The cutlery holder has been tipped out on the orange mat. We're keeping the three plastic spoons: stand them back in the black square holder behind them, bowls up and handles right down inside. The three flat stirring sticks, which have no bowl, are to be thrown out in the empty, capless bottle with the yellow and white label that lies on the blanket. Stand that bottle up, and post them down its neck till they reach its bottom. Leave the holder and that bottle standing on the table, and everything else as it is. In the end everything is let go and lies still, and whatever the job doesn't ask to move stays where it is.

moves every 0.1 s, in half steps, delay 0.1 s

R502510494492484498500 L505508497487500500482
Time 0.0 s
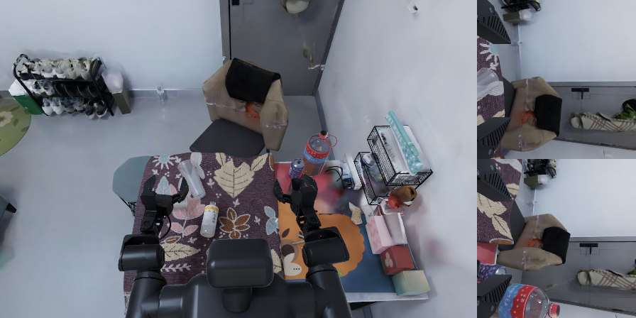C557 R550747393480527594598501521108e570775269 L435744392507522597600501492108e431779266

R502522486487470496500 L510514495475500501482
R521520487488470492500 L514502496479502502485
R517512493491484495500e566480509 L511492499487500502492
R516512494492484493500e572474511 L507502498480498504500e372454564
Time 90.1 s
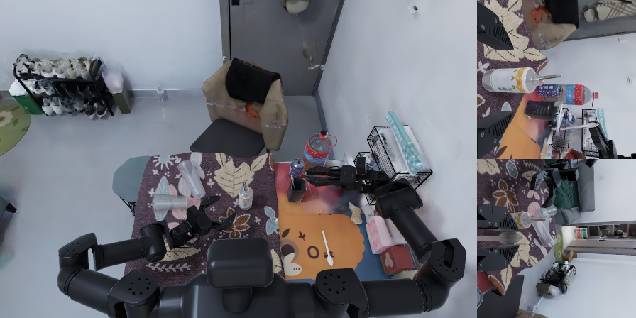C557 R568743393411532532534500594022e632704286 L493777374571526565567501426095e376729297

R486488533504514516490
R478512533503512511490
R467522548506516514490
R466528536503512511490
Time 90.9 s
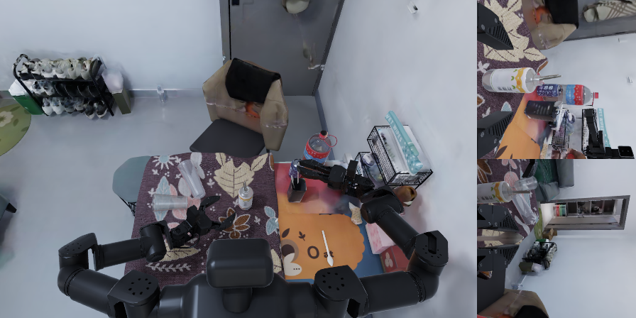C557 R563752404413517546547500588022e629711293 L493777374571526565567501426095e376729297

R509584492e489546509
R511578491
R506554493
R504542495
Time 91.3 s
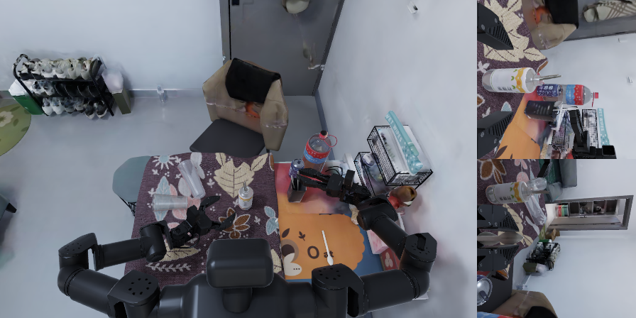C557 R565765402413518546547500588022e628717295 L493777374571526565567501426095e376729297

R504540495
R504544493
R502536494
R502530494
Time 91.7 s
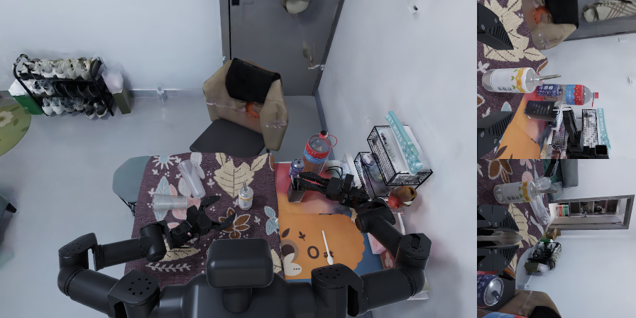C557 R566770402413518546547500588022e626720296 L493777374571526565567501426095e376729297

R501524496
R501522496
R499522496
R499522496
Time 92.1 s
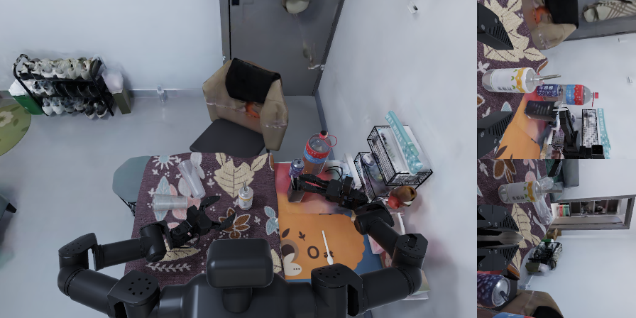C557 R567774402413518546547500588022e626722297 L493777374571526565567501426095e376729297

R499520496
R499514496
R499510498
R499506498
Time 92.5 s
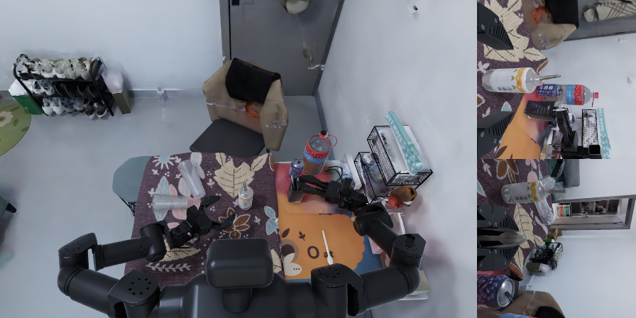C557 R567776402413518546547500588022e625724298 L493777374571526565567501426095e376729297

R499506498
R499506498
R499506498
R499504498
hold
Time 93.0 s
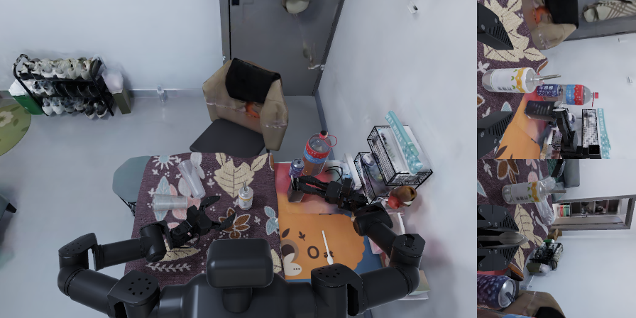C557 R567777401413518546547501588022e625724298 L493777374571526565567501426095e376729297

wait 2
R500500500500500500524
R500500500499500502524
R523488486498498499521
R545476470497496495509
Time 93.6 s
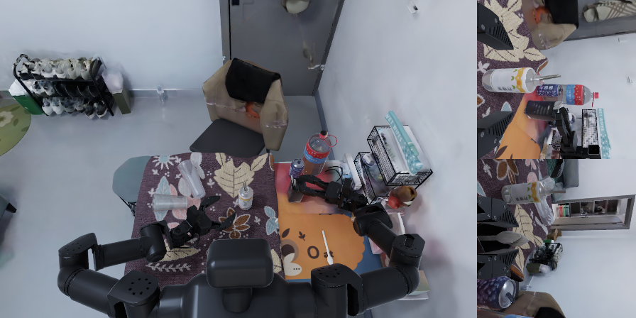C557 R567777401413518545546501589039e625723297 L493777374571526565567501426095e376729297

R562466466498498493500
R539474480
R526490475495490488500
R521502456490478478500
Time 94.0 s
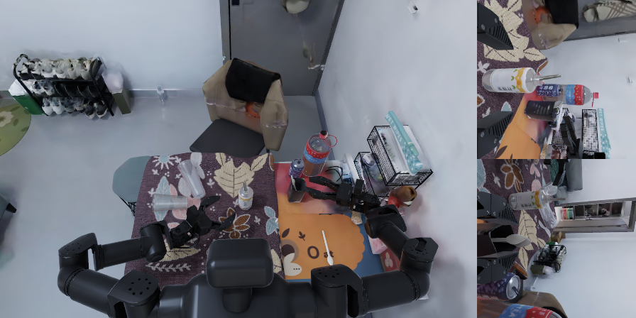C557 R575774393412525540541502591044e629717293 L493777374571526565567501426095e376729297

R527498460492476472500
R519498464494476471500
R515500465494476471500
R515500465496476472500
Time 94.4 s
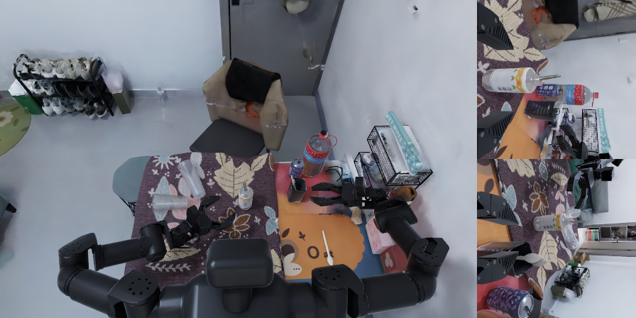C557 R580776383414546520524502597044e630712291 L493777374571526565567501426095e376729297

R512500466498476472500
R513502464498476472500
R513502462498476470500
R515504465500476471500
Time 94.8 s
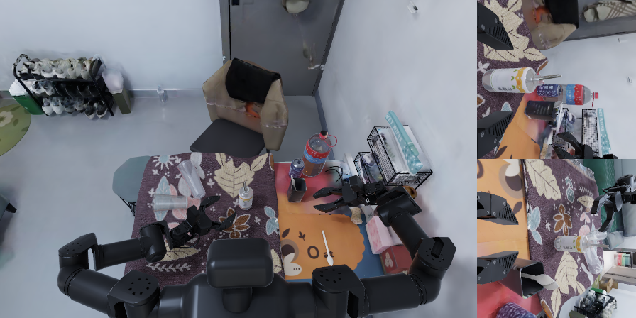C557 R583779374423564503507502600044e631709290 L493777374571526565567501426095e376729297

R513502464504472474500
R511504464503472476500
R511506464505472476500
R513506464505470476500
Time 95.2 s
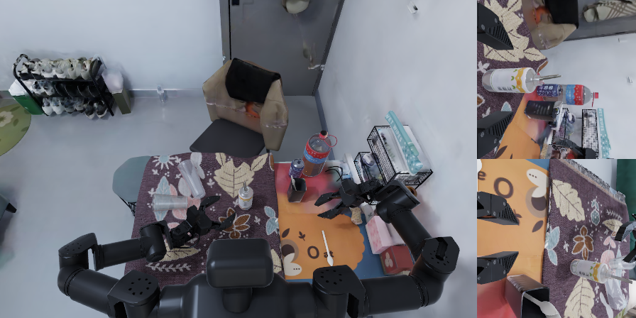C557 R585782366438578490486502599044e631707289 L493777374571526565567501426095e376729297

R513506462506468479500
R510506466508468480500
R513508464508468480500
R510508466510468482500
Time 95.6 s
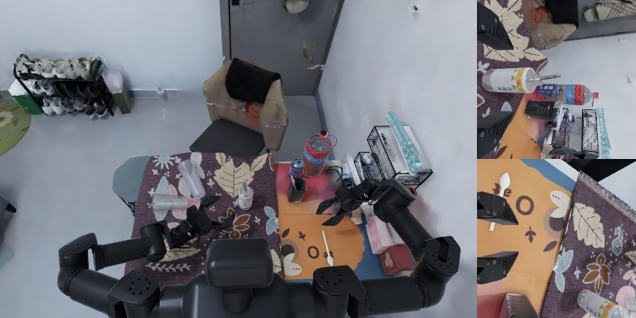C557 R588785358454587481463501593044e631705288 L493777374571526565567501426095e376729297

R513510464509466484500
R513510464509466484500
R512510466510466486500
R511510464510464486500
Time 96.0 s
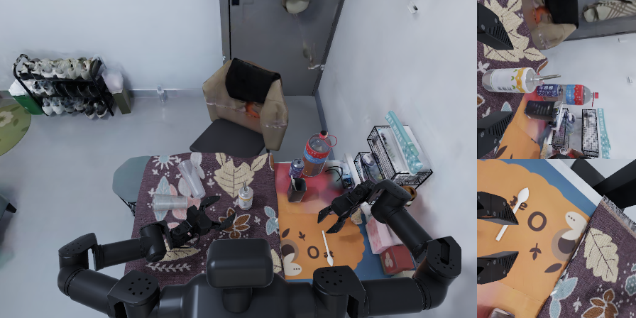C557 R591787350470593478441501581044e632704286 L493777374571526565567501426095e376729297

R511514464510464488500
R509514463511464491500
R511514464511466491500
R511512464509464492500
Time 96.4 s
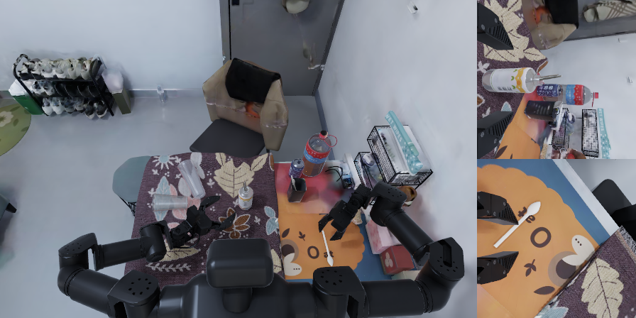C557 R593790343484597480422500563044e632703284 L493777374571526565567501426095e376729297

R510512466511464493500
R510514467510464495500
R511514464510464495500
R510514466512464495500
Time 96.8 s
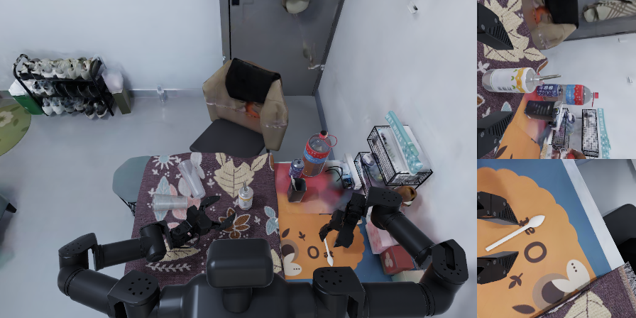C557 R595793337493599484408500539044e633701281 L493777374571526565567501426095e376729297

R511512464512464495500
R510512466511464497500
R510510467513464498500
R509510469513466498500e499466477
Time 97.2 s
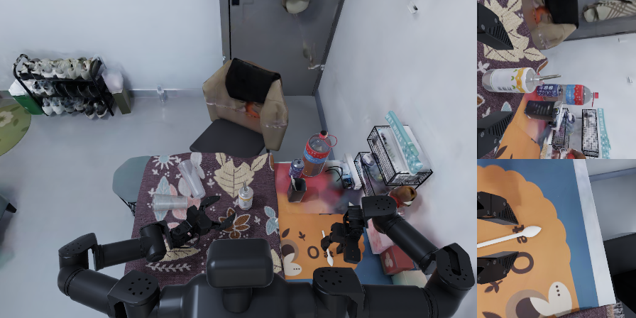C557 R597797330499600492401500513044e633697277 L493777374571526565567501426095e376729297

R506504481506480500500e500474487
R505510485502488499500
R505516491504490499500
R503516489502492501500
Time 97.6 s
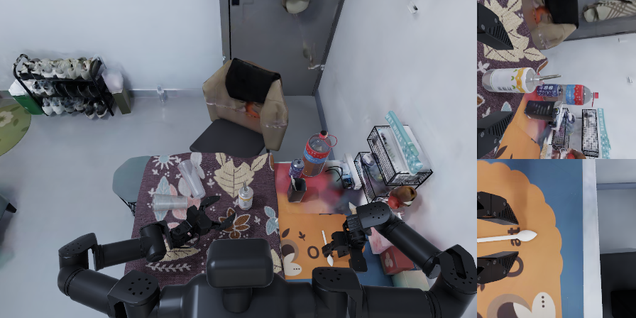C557 R598799327500600497400500500044e633694275 L493777374571526565567501426095e376729297

R502514492502494501500
R501512496502494501500
R501510496502494499500
R501510496504492499500
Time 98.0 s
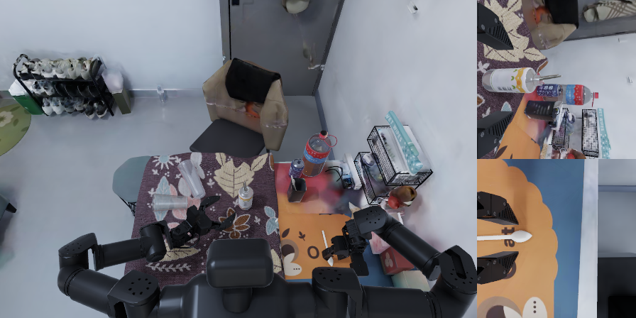C557 R599802325500600498400500496044e633694274 L493777374571526565567501426095e376729297

R499510496504494501500
R502504499
hold
R501496502
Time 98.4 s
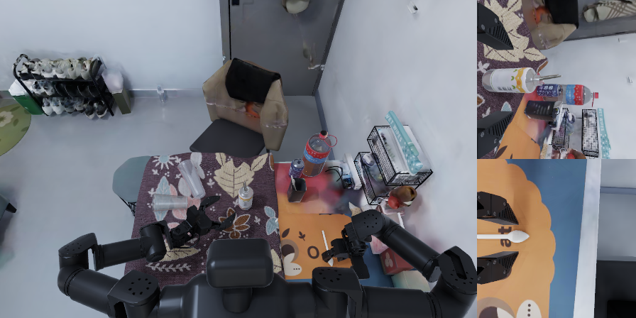C557 R599804324500600499400500493044e633694274 L493777374571526565567501426095e376729297

R501498502
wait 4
R502504501500500500489
R502510501500500500489
R504516501500500500491
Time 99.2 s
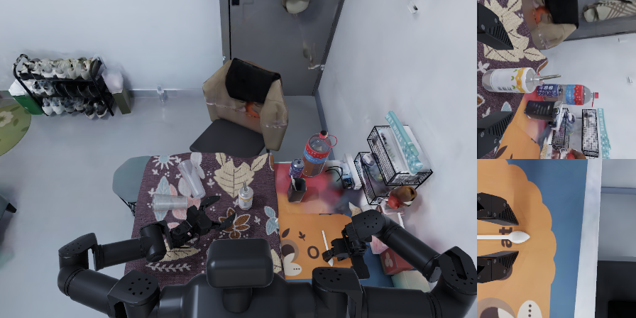C557 R599804325500600500400500493040e633694274 L493777374571526565567501426095e376729297

R500514500
R501514498
R501516498
R501516498
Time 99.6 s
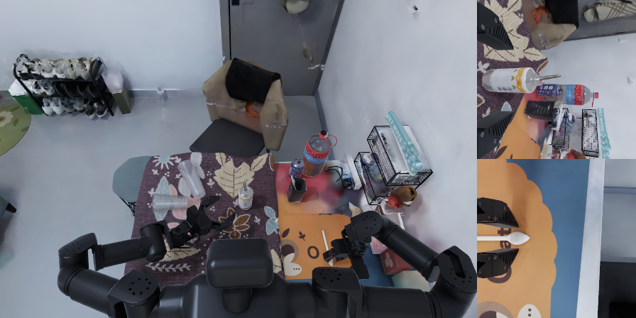C557 R599806325500600500400500493034e633695274 L493777374571526565567501426095e376729297

R499516498
R499516498
R499514498
R499514498
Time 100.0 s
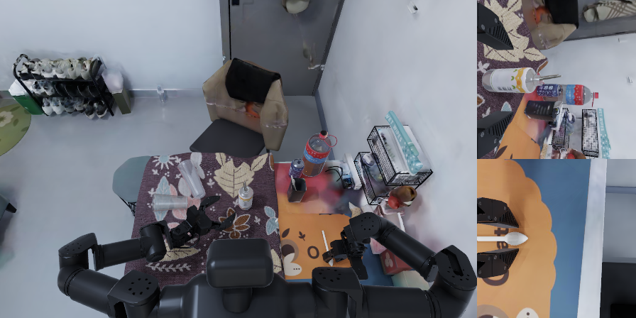C557 R599809325500600500400500493034e633696275 L493777374571526565567501426095e376729297

R499516498
R499514496
R499510498
R501506498
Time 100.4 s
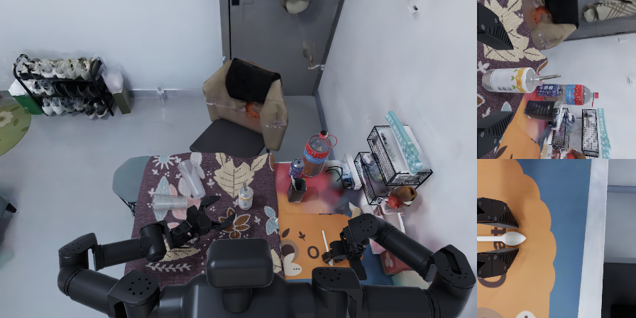C557 R599811325500600500400500493034e633697276 L493777374571526565567501426095e376729297

R501506498
R501506498
R499508498
R499508498
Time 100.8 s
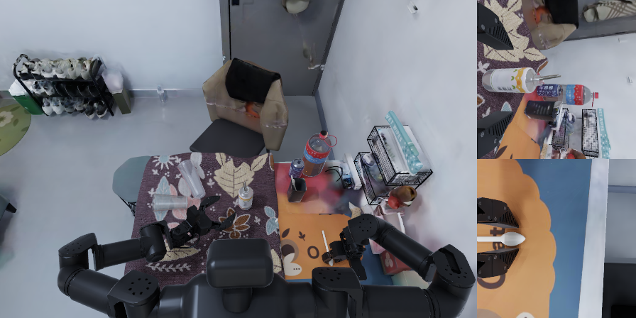C557 R600812325500600500400500493034e633697276 L493777374571526565567501426095e376729297

R499506498
R499506498
R500500500
hold
hold
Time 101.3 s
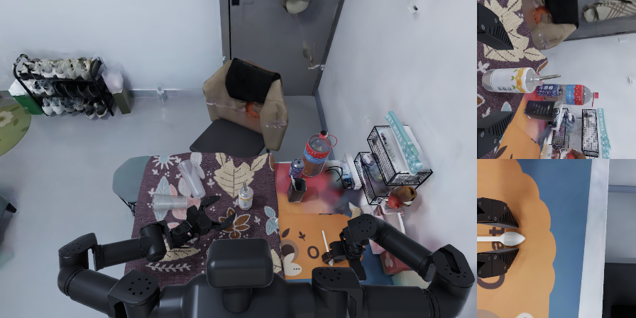C557 R600812325500600500400500493034e633697276 L493777374571526565567501426095e376729297

hold
R500500500500500500465
R500500500500500500465
R498498499500500500475
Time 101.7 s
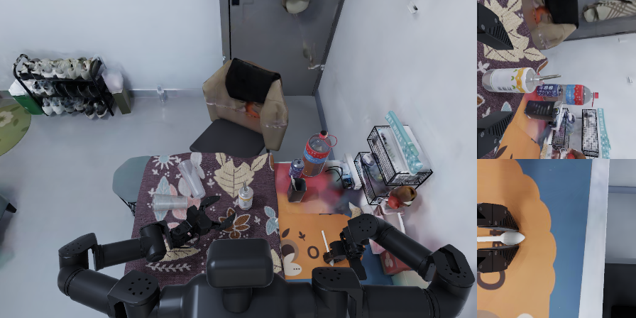C557 R600812325500600500400500493023e633697276 L493777374571526565567501426095e376729297

R499498498500500500477
R499500498500500500477
R500500500500500500477
hold
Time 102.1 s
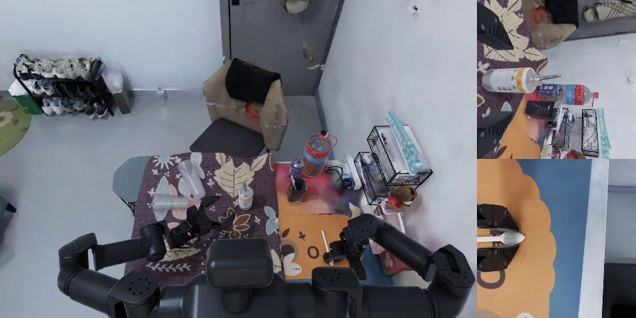C557 R600812325500600500400500493023e633696276 L493777374571526565567501426095e376729297

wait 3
R500464500
R500428500500502500490
R500424513496516499490
R499440518490528499490
R498458522487534500490
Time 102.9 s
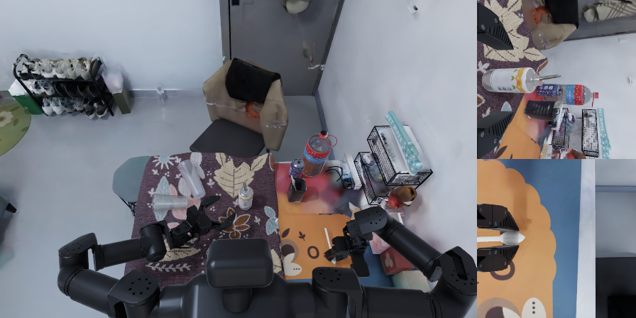C557 R599798326500600495400500504023e633694274 L493777374571526565567501426095e376729297

R495470517485536502490
R495474515484536504490
R495474515484536504490
R495472517486536504490
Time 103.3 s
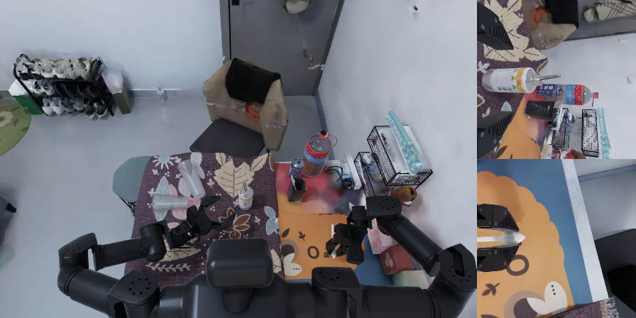C557 R598792329495599484405500530023e633695277 L493777374571526565567501426095e376729297

R493472517486536506490
R495472515486536506490
R495474515488536507490
R495472517487536509490
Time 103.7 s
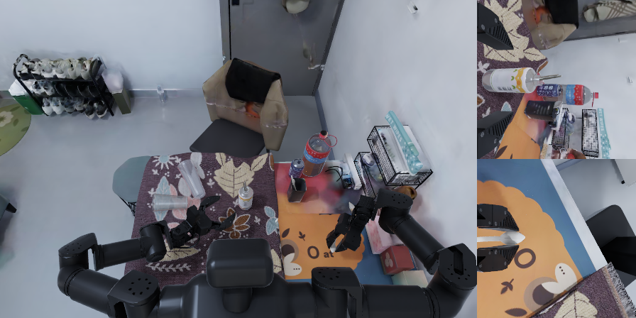C557 R596786332484596476416500554023e633695278 L493777374571526565567501426095e376729297

R497472518487536509490
R496472522487534509490
R494470521486534511490
R490470526488536513490
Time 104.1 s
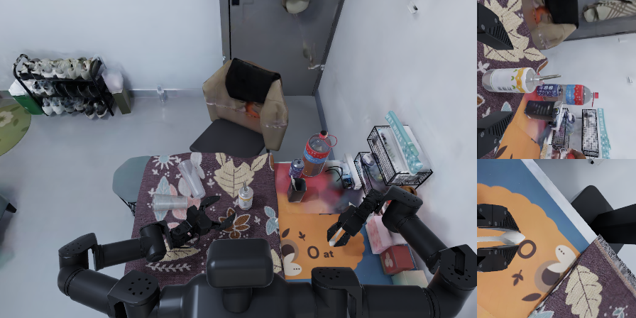C557 R594780335472592473430500572023e633695278 L493777374571526565567501426095e376729297

R489470528488534513490
R490470533489534516490
R485468535490534518490e498492506
R484468539490534518490e498492506
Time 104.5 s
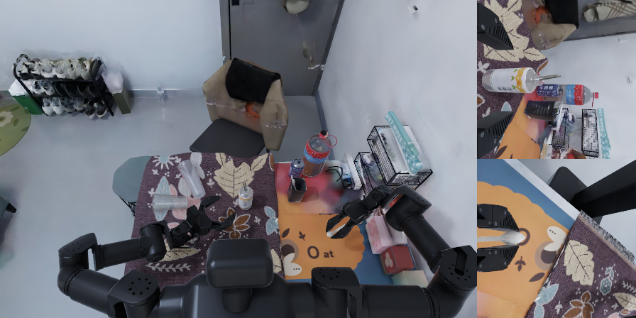C557 R590772343452584475454500589023e633695278 L493777374571526565567501426095e376729297

R487470538490532518490
R485470543492532520490
R481470549492532520490
R478468552494532521490
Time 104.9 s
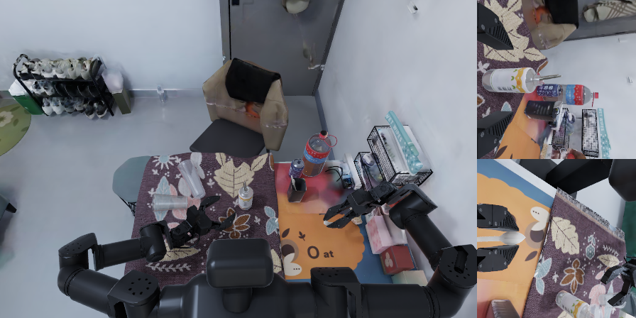C557 R587766351436575483476501597023e633695279 L493777374571526565567501426095e376729297

R477464556497530524490
R476464560499530525490
R475468561499528525490
R485482535498516514490
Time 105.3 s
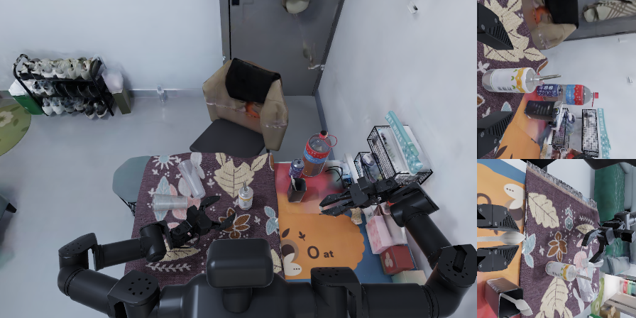C557 R582758363421562498498500600023e633696280 L493777374571526565567501426095e376729297

R485482537500516515490
R478470554502522521490
R482480540501516517490
R482480540501516517490
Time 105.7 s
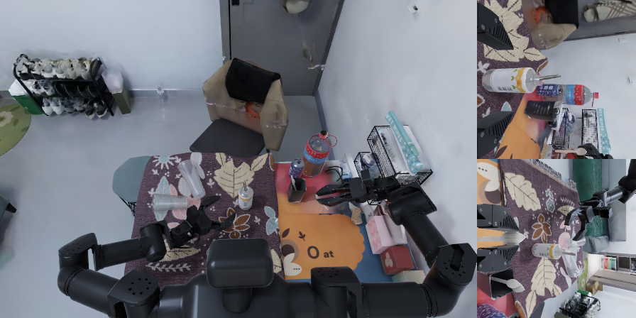C557 R578754372415552508510500600023e633698282 L493777374571526565567501426095e376729297

R477474556502522521490
R481480542501516517490
R482480540503516518490
R478472554506522521490
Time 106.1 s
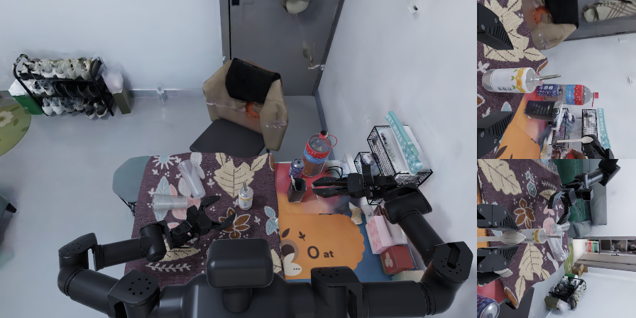C557 R574749382411539522524501597023e632700283 L493777374571526565567501426095e376729297

R480482540504516516490
R478482539504516516490
R476476553506522521490
R476482537506514516490
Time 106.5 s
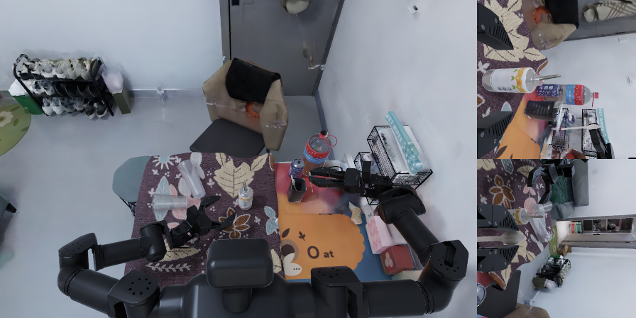C557 R570743393411526537539500592023e632703285 L493777374571526565567501426095e376729297

R469506534504510514490
R461516547506514514490
R461524540502512513490
R483544516500506506490
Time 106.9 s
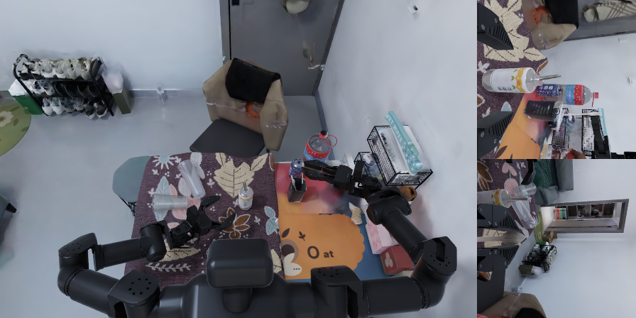C557 R564744401413516546547501588023e631708288 L493777374571526565567501426095e376729297

R502564499
R511576493
R509576492
R508576494
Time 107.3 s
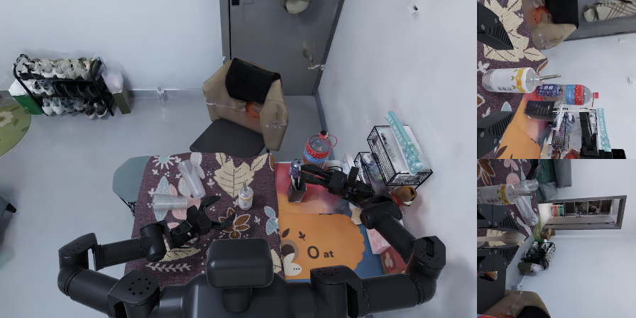C557 R565755401413515547547500588023e630714291 L493777374571526565567501426095e376729297

R506572493
R504546495
R503538497e491530502
R505536497e491532502
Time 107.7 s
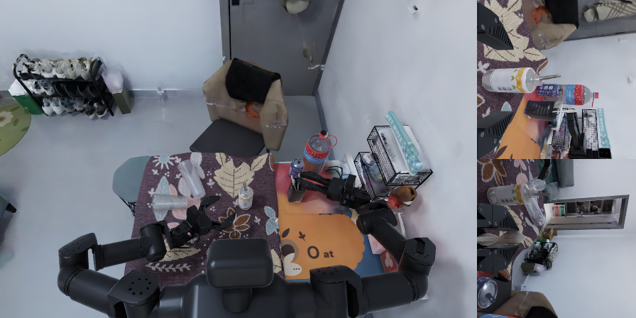C557 R566767400413515547547500588023e627721293 L493777374571526565567501426095e376729297

R506538495
R503528497
R501522498
R501520498
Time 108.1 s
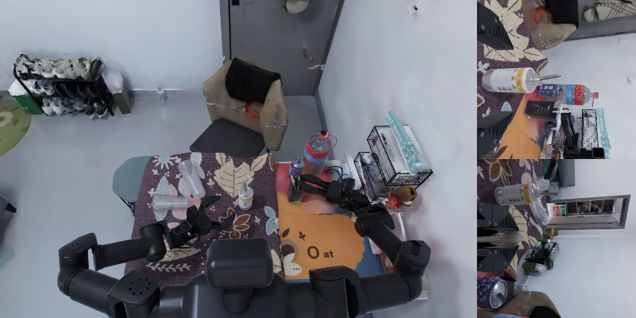C557 R567772400413515547548501588023e626725293 L493777374571526565567501426095e376729297

R501520496
R501518496
R501518496
R501516498
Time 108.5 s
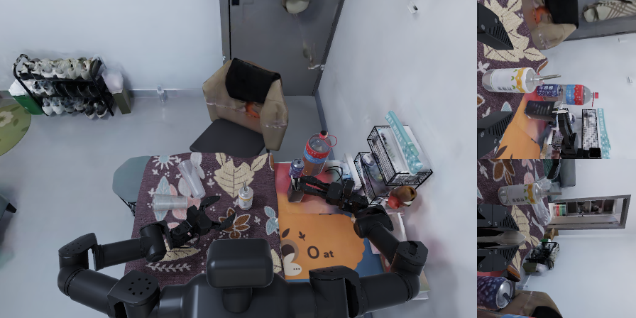C557 R567775400413515547548501588023e625727294 L493777374571526565567501426095e376729297

R499512498
R499506498
R499504498
R499504498
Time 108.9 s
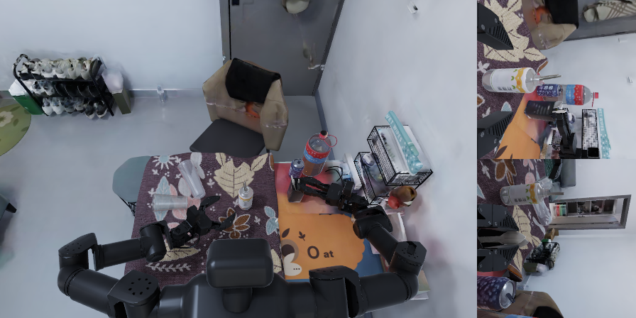C557 R567776400413515547547501588023e625728294 L493777374571526565567501426095e376729297

R499504498
hold
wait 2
R500500500500500500523
R500500500500500500523
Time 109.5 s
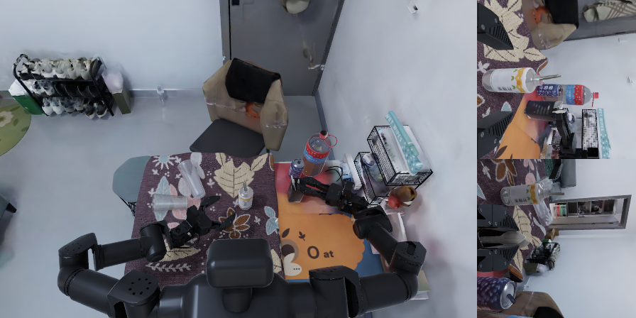C557 R567777399413515547547501588024e625727293 L493777374571526565567501426095e376729297

R530480484501500498520
R562458468501500498509
R580444463496500493500
R572440463493500488500
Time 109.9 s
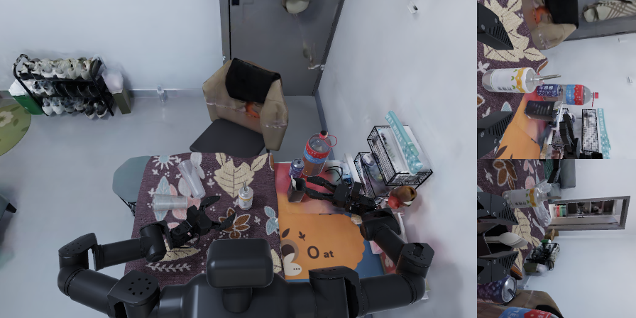C557 R575772395413516546547501588044e628721290 L493777374571526565567501426095e376729297

R567432466493500483500
R564430467491500481500
R539454482495500488500
R511478497
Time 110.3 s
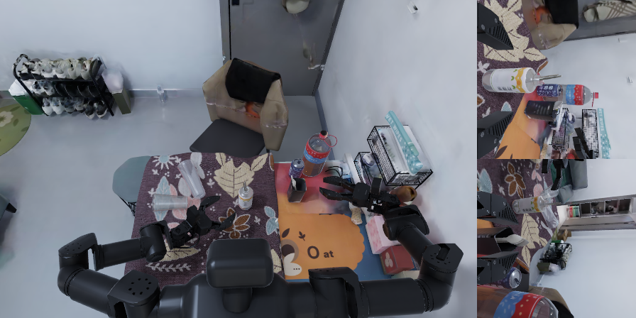C557 R589759388416529545547501588045e632704284 L493777374571526565567501426095e376729297

R496498499
hold
hold
hold
